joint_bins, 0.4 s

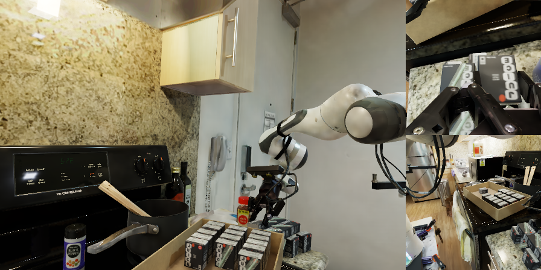R joints -33 40 -16 -80 44 85 56, 538 -310 38, 11 71 -70, 93 -31 -17, 48. Camera 330 532 325, 46 -89 0, -89 -46 5

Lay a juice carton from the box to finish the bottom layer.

128 127 128 127 128 128 128 184
